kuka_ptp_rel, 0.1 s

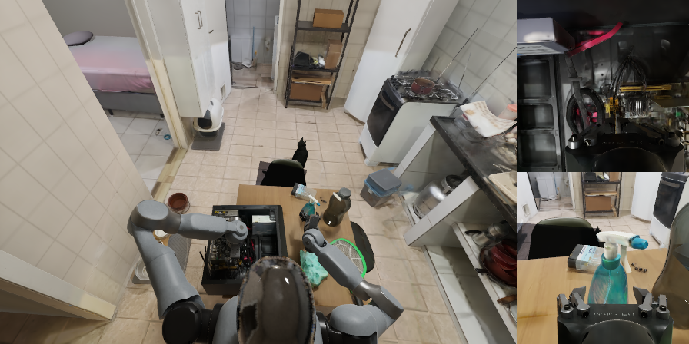R joints -39 50 -19 99 70 -19 54, 639 -246 126, 85 -14 -50, -16 -99 0, 74. L joints 145 50 -79 -115 12 -7 56, 360 143 81, 3 -1 -100, -8 100 -1, 6. Camera -89 33 1241, 67 3 -74, 6 -100 2

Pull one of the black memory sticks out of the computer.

R: PTP_REL {A1 -0.45, A2 -0.40, A3 0.21, A4 1.18, A5 0.22, A6 -0.16, A7 0.71}
R: GRIP(75.2)
L: PTP_REL {A1 0.08, A2 0.24, A3 0.01, A4 0.43, A5 0.52, A6 0.09, A7 -0.19}
L: GRIP(7.6)
